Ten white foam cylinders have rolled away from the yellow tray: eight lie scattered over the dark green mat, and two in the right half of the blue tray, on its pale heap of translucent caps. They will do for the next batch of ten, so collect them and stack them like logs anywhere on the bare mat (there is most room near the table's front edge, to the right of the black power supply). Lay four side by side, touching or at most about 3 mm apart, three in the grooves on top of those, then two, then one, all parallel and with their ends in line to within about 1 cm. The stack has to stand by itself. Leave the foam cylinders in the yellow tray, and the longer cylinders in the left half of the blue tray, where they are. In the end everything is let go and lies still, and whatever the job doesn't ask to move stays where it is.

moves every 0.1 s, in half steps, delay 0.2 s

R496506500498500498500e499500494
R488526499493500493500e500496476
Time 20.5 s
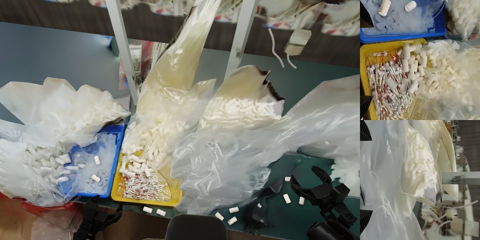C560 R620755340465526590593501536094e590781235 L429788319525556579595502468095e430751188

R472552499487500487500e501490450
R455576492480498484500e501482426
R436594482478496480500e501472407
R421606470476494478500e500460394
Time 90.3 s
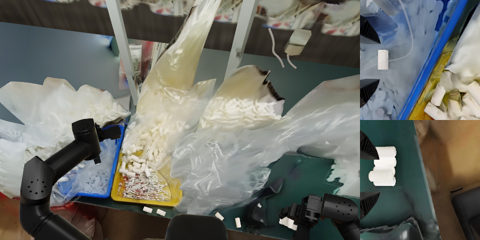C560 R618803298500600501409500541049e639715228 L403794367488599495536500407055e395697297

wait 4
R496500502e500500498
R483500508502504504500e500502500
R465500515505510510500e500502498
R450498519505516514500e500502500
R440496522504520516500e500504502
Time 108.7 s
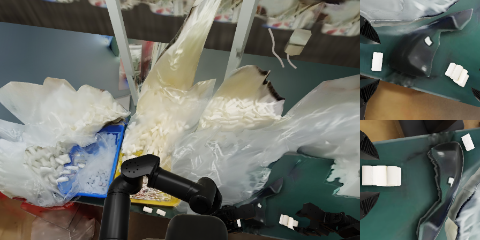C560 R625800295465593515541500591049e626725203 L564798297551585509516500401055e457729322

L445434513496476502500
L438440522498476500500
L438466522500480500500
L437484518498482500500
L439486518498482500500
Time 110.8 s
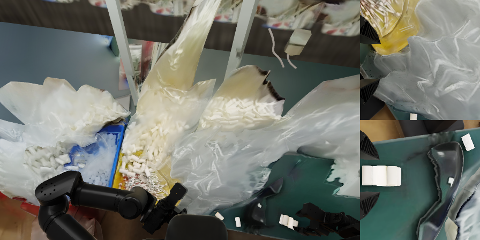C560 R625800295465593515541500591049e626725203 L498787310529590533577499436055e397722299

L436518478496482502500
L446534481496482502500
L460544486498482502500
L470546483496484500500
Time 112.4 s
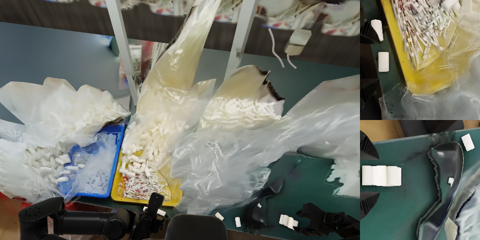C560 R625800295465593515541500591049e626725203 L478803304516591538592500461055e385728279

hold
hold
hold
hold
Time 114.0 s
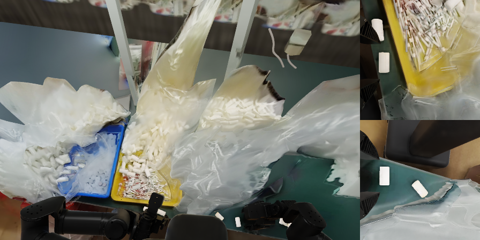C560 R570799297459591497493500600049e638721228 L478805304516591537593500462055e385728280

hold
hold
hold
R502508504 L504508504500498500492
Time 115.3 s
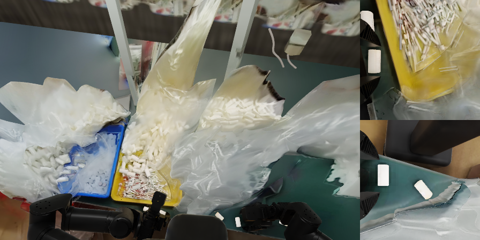C560 R569807297459591498494500600049e639720232 L480812308515591538593500463047e388731284

R492522497 L500508500500498500484
R492522497 L498502498500498500484
R494518497 L498500496498500500488
R496514498 L498500498500500500495
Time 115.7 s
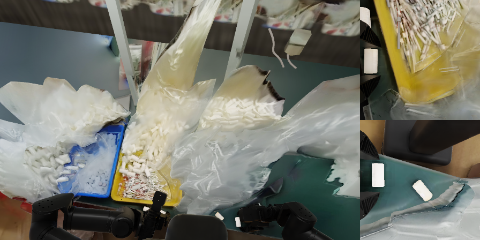C560 R567812297459591498494499600049e640720236 L480814308515591538593500464040e389732285

R498508500498500500482 L498494496
R502502500498500500482 L497488492
R502498500500500500486 L497482490
R500498500500500500495 L495478492
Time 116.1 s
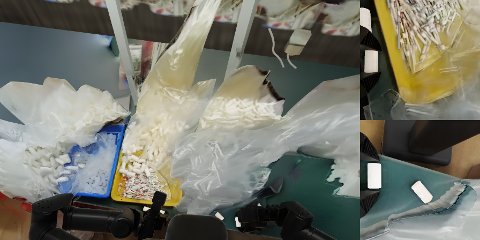C560 R567814296459591497494500600037e641719239 L480813308515591538593500464032e388732284

R502494502 L495476494
R504488500 L497476494
R504482502 L497476494e498484504
R502478502 L497474494
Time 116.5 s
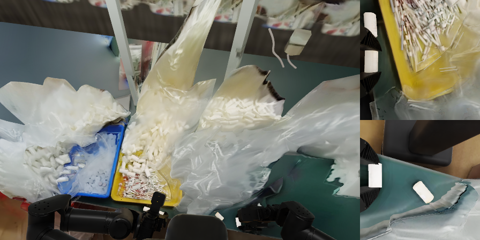C560 R567813296459591497495501600033e640719238 L479809307515591538593500464032e388730283

R502476502 L498474496
R504476502 L498476496
R504478502 L498476498
R502478502 L498476498
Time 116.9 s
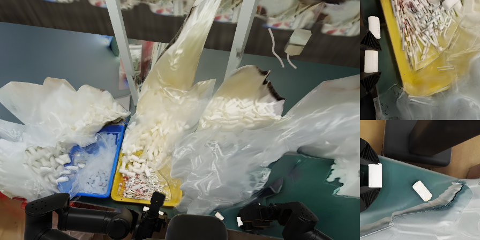C560 R568809296459591497494501600033e640720234 L479804306515591538593500464032e387727284

R500478502 L498484500
R500478502 L498492500
R500486502
R500486502
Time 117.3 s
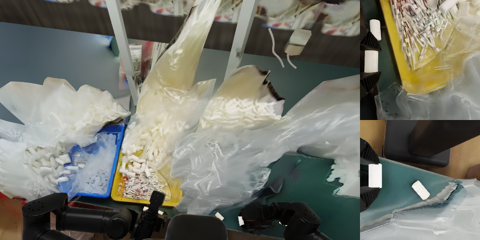C560 R569805296459591497494501600033e639721231 L479801306515591538593500464032e386726283

R502484500
R500484502
R500486502
R500486500
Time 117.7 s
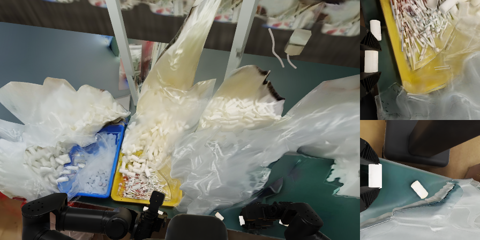C560 R569802296459591497494500600033e639721229 L479801305515591538593500464032e386726283

R500486500
R500488502
R498490502
R498490500
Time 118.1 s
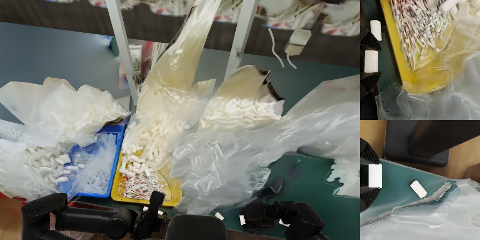C560 R569800296459591497494500600033e638721228 L479801305515591538593500464032e386726283

R500488500
R500488500
R500490502
R498490500
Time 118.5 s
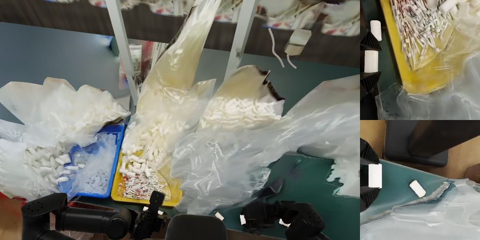C560 R569798296459591497494500600033e638721227 L479801305515591538593500464032e386726283

R500490500
R500488500 Le503494510
R500488500 Le503494510
R498490502
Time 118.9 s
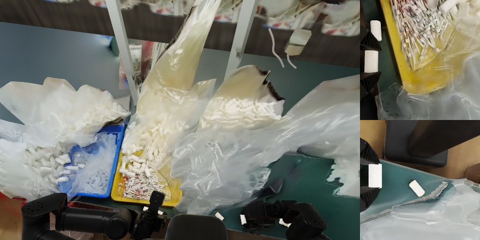C560 R569796296459591497494500600033e638721227 L478801306514591539593500464032e386726283

R498496500 L504500498
L504500498
hold
hold
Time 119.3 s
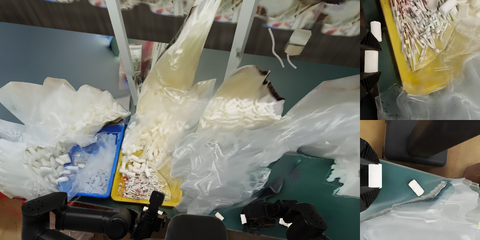C560 R569795297459591498495500600033e638722226 L478801305514591539593500464032e386725284

R511500507500504500500e497502494
R546506522500512498500e494504480
R594512537502522498500e486508461
R637516541502532498500e479512446
R670520528500538496500e474514438
R687518504500540496500e470512437
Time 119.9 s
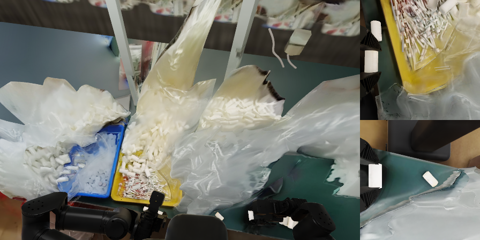C560 R581796301459591502505500600033e636723221 L479801305515591538593500464032e386725284

R687516478500540496500e466512437
R667514458498536496500e466510445
R630510453498530498500e474508458
R581504466498518500500e484504475
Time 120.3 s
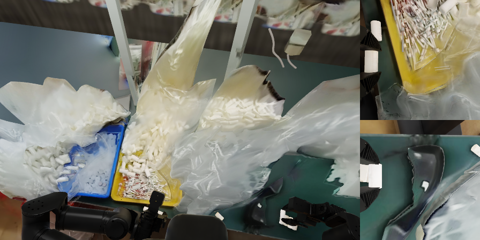C560 R617800300463592512530500595033e630725209 L479801305515591538593500464032e386725284

R533502485500508500500e493502491
R508498497
hold
hold
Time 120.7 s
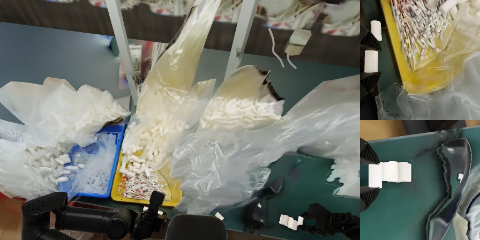C560 R631801294465593515541501591033e627726204 L479801305515591538593500464032e386725284

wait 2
R496508498
R493516495
R493520493
R493520495
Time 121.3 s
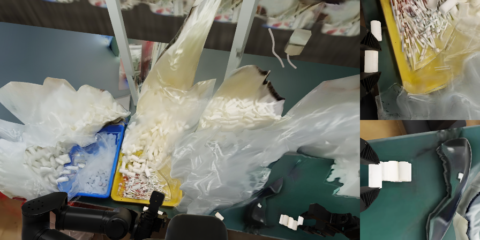C560 R631801294465592516541500591033e626726204 L479801305515591538593500464032e386725284

R493520495
R493522495
R494522497
R494520499
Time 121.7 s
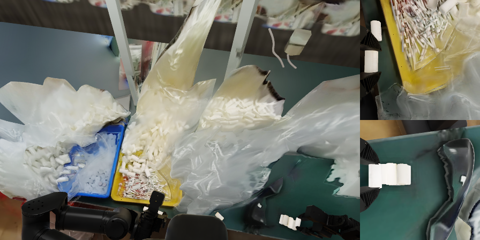C560 R629805293465592516541500591033e626727203 L479801305515591538593500464032e386725284

R498512500
R498510502
R498512502
R498508500500500500517
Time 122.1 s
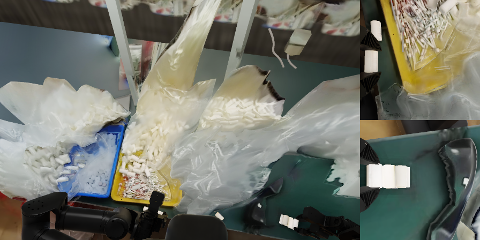C560 R628808293465592515541500591033e626727203 L479801305515591538593500464032e386725284

R500504500500500500517
R502500502500500498513
R502500502500500498506
R502496502
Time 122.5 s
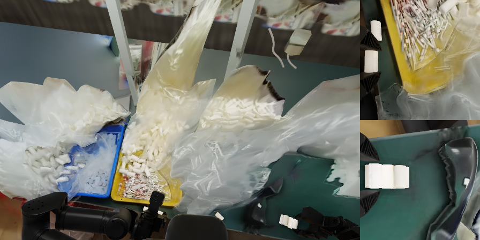C560 R627809293465592515541500591046e626727204 L479801305515591538593500464032e386725284

R506492499
R508486497
R508484497
R506482499
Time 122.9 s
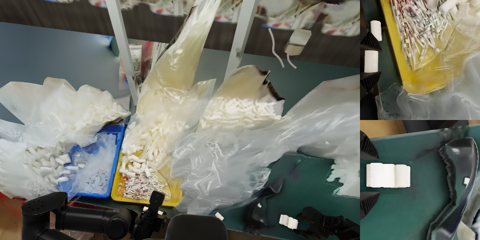C560 R628808293466593515541500591050e626727203 L479801305515591538593500464032e386725284

R504482498
R504482498
R504482500
R502490500
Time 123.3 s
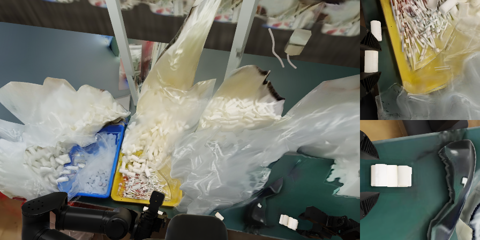C560 R629805292466593515541500591050e626727203 L479801305515591538593500464032e386725284

hold
hold
hold
hold
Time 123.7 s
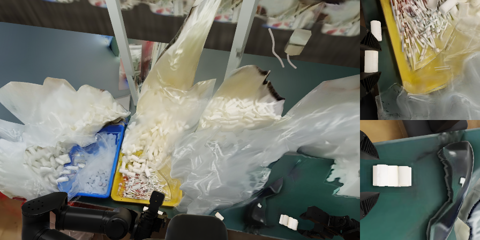C560 R630803292466593515541500591050e626726203 L479801305515591538593500464032e386725284

R498498504500498500500e505498506
R491496513500488498500e514494517
R480490526499476492500e525488532
R469488535499464488500e533484547
R454484545499452486500e540478562
R445484550498442482500e544474580
R431484551498432480500e543470594
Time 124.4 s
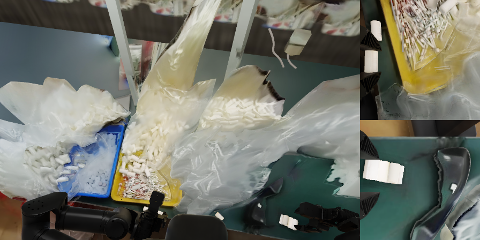C560 R624801299470595507518499598050e632723212 L479801305515591538593500464032e386725284

R418486548498426480500e541470607
R408488543498420480500e534468619
R401492536498416480500e523470628
R394496526498412480500e511472636
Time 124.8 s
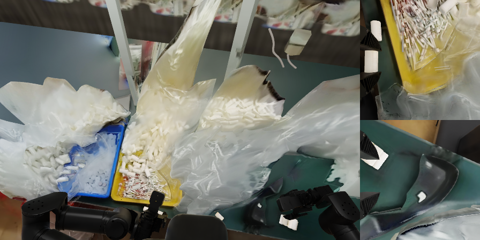C560 R610798308483598495473501596050e639717229 L479801305515591538593500464032e386725284

R389498513498410480500e498474641
R388500501500408482500e484480640
R389504493500408484500e469482640
R396504484500410484500e455486637
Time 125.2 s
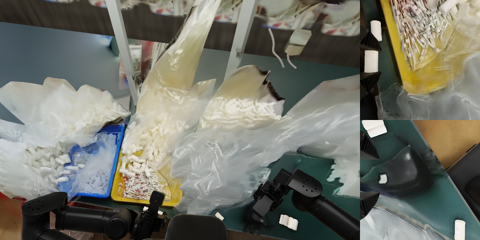C560 R589797313503599489422509562050e640712257 L479801305515591538593500464032e386725284

R399506476501412486500e444492628
R407506469501416488500e437498617
R414506466503422490500e432500603
R422504465503430494500e430502587
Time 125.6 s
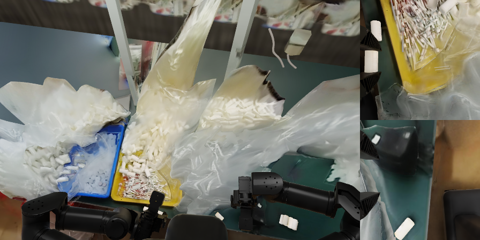C560 R568798309519598497402519503050e631709283 L479801305515591538593500464032e386725284

R432504464502438496500e433504573
R445502469502446496500e440504560
R457502472502456498500e448504545
R468500479502468498500e461504532
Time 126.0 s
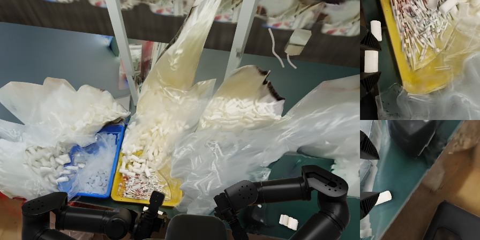C560 R553799302522597510412524458050e618710301 L479801305515591538593500464032e386725284

R483500488502482498500e476504518
R492500497502492500500e491502507
hold
hold
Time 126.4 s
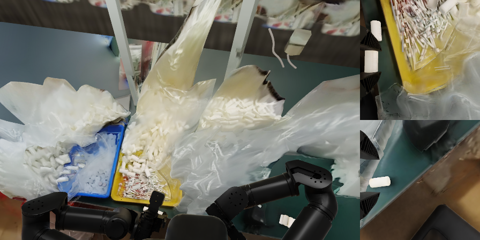C560 R547799299521597515422526443050e611710307 L479801305515591538593500464032e386725284

hold
hold
R500510500500500500481
R500518500500500500481
R500524500498500500485
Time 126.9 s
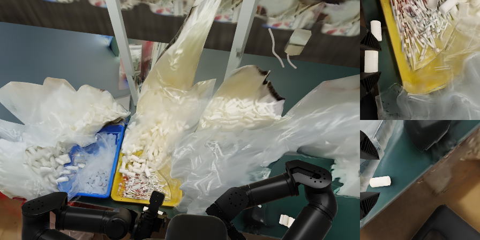C560 R547800299521596516423526442046e610711307 L479801305515591538593500464032e386725284

R500524500498502500494
R502524500e489496509
R502526500e487494509
R505524506
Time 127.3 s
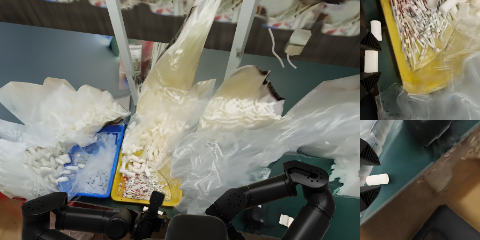C560 R547804299520597515423525442032e610713307 L479801305515591538593500464032e386725284

R502524504
R502524502
R504524502
R504524504
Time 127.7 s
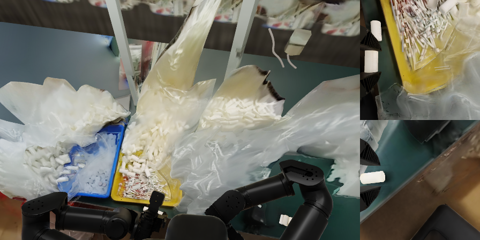C560 R547808299521597515423526442031e608713309 L479801305515591538593500464032e386725284

R504524504
R506520501
R506516499
R504508500500500500482
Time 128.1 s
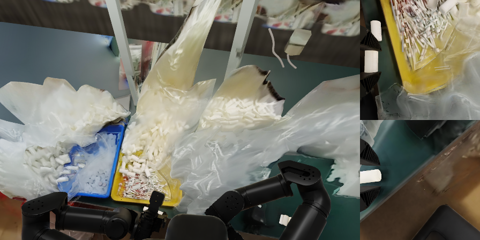C560 R548813300521597515423526442031e608715309 L479801305515591538593500464032e386725284

R502504502500500500482
R502502500500500500486
R502500500500500498494
R500494498
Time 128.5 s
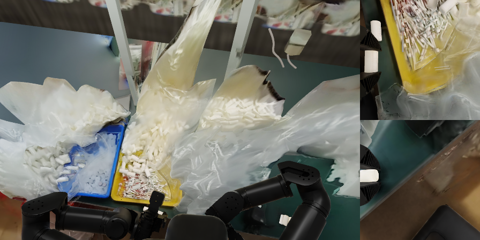C560 R548814300520597515423526442017e608716309 L479801305515591538593500464032e386725284

R498488498
R496482500
R496478500
R498476500
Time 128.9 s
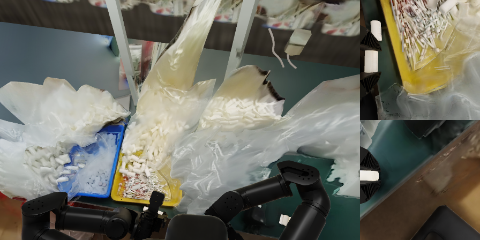C560 R548812299521597515423526442013e607715309 L479801305515591538593500464032e386725284

R498476502
R498478502
R498478502
R500476502
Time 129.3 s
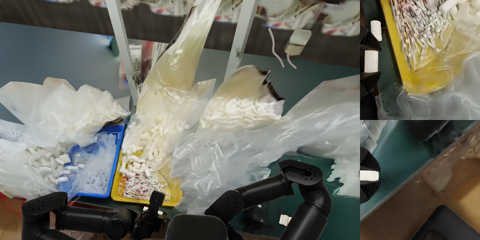C560 R547808299521597515423526442013e608712309 L479801305515591538593500464032e386725284

R500476502e502472500
R500476502e500472500
R500478500
R500478500
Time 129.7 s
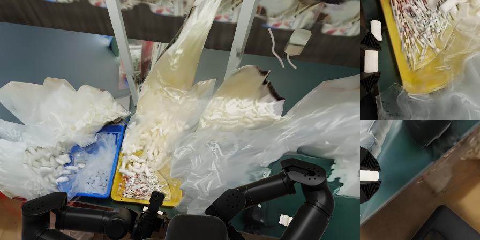C560 R547803299521597515423526442013e608709309 L479801305515591538593500464032e386725284

R500476502
R500476504
R500476502
R500476502
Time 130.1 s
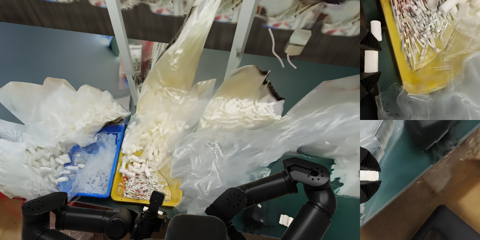C560 R547799299521597515423526442013e608706308 L479801305515591538593500464032e386725284

R500476502e500470496
R500476502e500468496
R500478502
R500478502
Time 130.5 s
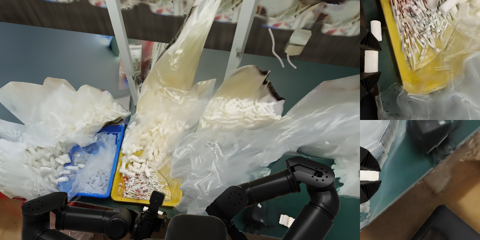C560 R547794299521597515423526442013e609702308 L479801305515591538593500464032e386725284

R498476502
R500484502
R500494502
hold
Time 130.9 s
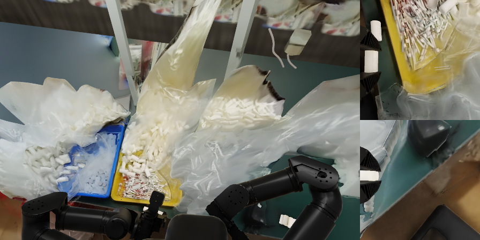C560 R547790299521597515423526442013e609699307 L479801305515591538593500464032e386725284

hold
R502500504500502502500e508500495
R509500513500508504500e521504486
R519500526501516506500e537508472
R530502539499522508500e552514459
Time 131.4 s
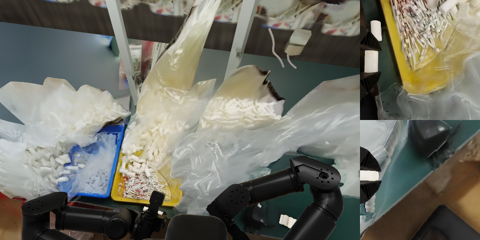C560 R548790300520597515422525443013e612699305 L479801305515591538593500464032e386725284

R545504546499528510500e565518441
R561504550499536512500e573522425
R577506547499540512500e576526410
R595508543499544512500e572528396
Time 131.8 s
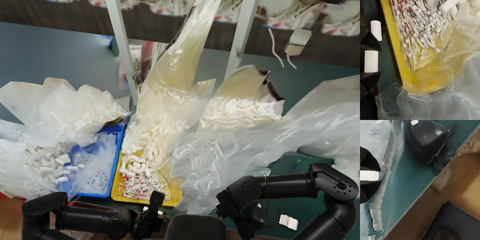C560 R555790307517598511412520456013e621701296 L479801305515591538593500464032e386725284

R610510531499546512500e567528383
R622514518499546512500e556528374
R629516501499548512500e545530369
R633518483497548510500e531528368
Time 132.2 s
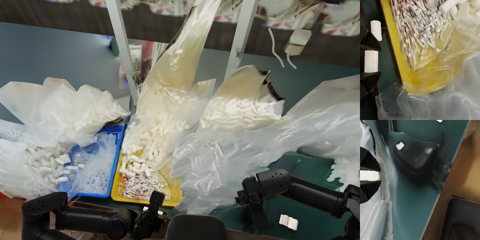C560 R578792315510599506401510488013e636708271 L479801305515591538593500464032e386725284

R629520465497546508500e518524372
R622522450497544508500e506520377
R603520442497538508500e497520388
R587518441497534506500e491518406
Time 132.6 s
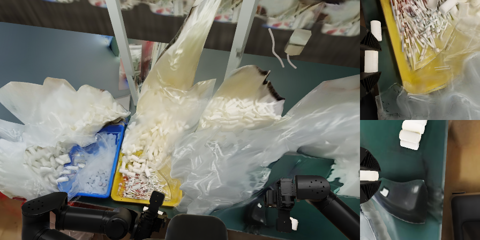C560 R601795310505600502401504516013e641712248 L479801305515591538593500464032e386725284

R569514445497528506500e486514423
R550512455496520504500e488510443
R530508473498512502500e493504467
R511504489e497502486
